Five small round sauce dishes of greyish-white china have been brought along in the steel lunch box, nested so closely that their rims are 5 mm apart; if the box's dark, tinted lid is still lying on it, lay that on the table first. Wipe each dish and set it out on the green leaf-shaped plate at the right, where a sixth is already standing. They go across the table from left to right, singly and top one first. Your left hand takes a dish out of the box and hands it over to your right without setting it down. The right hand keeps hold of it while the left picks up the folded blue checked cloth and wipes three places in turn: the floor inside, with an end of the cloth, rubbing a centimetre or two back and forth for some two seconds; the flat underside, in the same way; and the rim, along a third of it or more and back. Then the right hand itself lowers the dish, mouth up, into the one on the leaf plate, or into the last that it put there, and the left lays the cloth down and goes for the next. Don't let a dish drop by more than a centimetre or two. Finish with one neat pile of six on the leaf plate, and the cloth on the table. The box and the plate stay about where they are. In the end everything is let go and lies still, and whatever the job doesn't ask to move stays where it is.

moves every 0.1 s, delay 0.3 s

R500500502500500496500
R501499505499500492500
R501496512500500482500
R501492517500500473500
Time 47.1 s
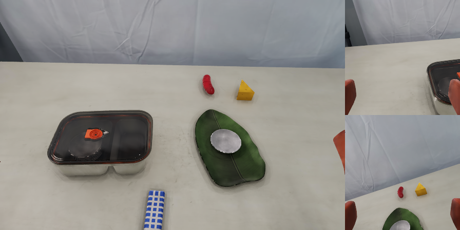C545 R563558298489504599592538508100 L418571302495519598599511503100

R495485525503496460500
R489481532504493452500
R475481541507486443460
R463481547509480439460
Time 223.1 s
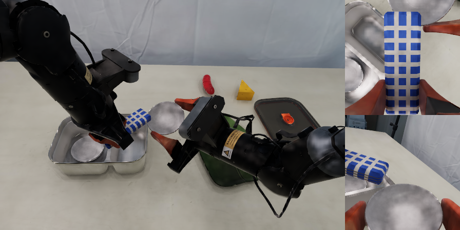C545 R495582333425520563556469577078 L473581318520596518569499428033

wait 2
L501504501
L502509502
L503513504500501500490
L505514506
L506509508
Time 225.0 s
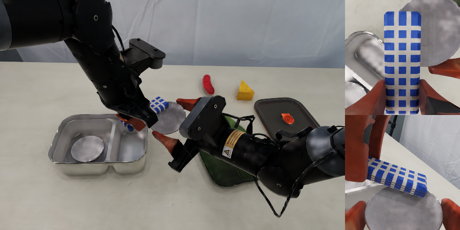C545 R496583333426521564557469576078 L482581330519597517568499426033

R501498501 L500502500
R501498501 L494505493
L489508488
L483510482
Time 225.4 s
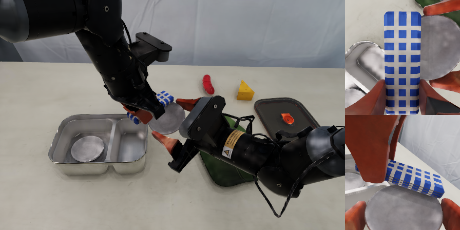C545 R496583333425521563556470577078 L484580332519597517568499427033

R502498502 L480512478
R502498502 L479513476
R502498502 L481514475
R501499502 L484512477
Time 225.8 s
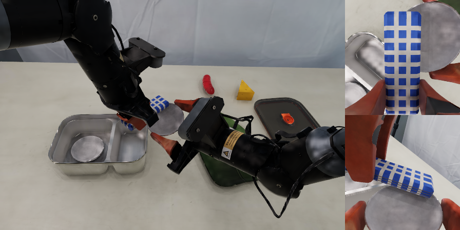C545 R495583333425521562555469577078 L481582328520597517568499427033

L486511479
L487508482
L487506483
R502500502 L486502484
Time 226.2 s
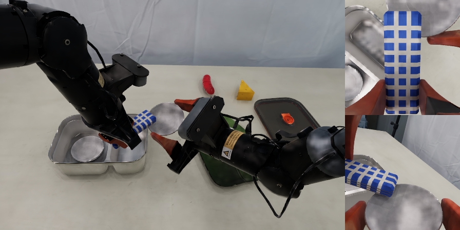C545 R495583333425521562555469577078 L474585320519597517568500427033

R504503502 L485498484
R515509502494502498490 L486496484501500499490
R523511502492503499490 L486498481
R537516502488504498490 L487508478500499500490
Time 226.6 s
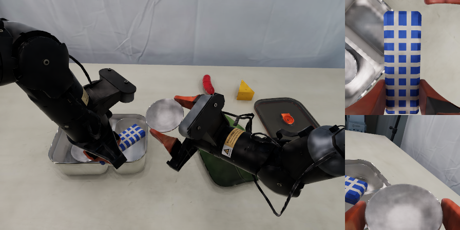C545 R495581333424518563556468577078 L469587314518597515568499427033

R547522501484504497490 L488517476
R557525501481504497490 L489526476499499500490
R562527501480505498490 L490531476
R563533500479505498490 L492535479501499500490
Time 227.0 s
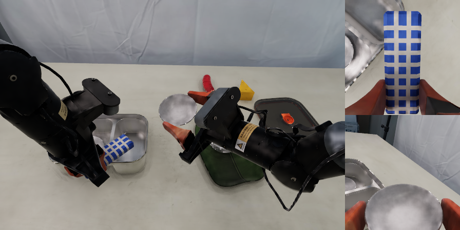C545 R504580336427519566561474575078 L464588306517597515568499427033

R562537500479505498490 L493536481
R555542498481504498490 L496533488
R549546498482504498490 L498530493
R535543497486502499490 L501521499502499498490
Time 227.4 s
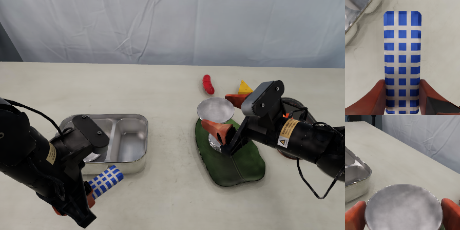C545 R524584339432529567567487573078 L460600296515598512568499427033

R523537498489501499490 L503516502
R511528496493500500490 L504509504
R504523496495499499490 L503504503
R500517495496499499490 L503502503
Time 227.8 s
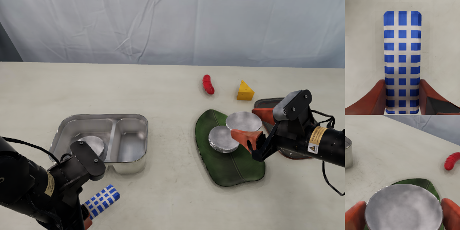C545 R540594340436539566571497570078 L458609293515598513568500427033

R499514495497498499490 L502501502
R500511496497499499490 L502501502
R500511496497499499490 L502501502
R500511496497499498490 L502501502
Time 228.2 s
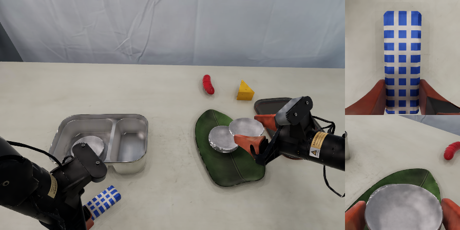C545 R542598340436540565571500570078 L458610293515598514568500427033

R500511496497499498490
R500509496497499499490
R500507497
R500505497
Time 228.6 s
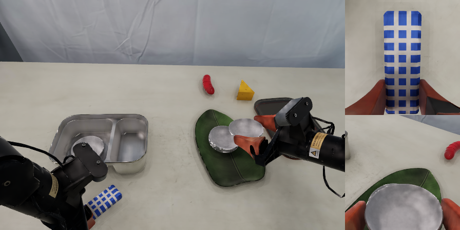C545 R542599340435540565571500570078 L458610294515598514568500427033

R500503498
R500502499
hold
hold
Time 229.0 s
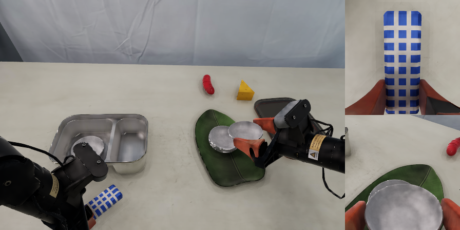C545 R542600339435542564571501571078 L459610294516598514569500427033

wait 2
R496500501
R492500504
R484502508
R478503513 L500501499
R478507516 L500506499
R479510517 L500510500
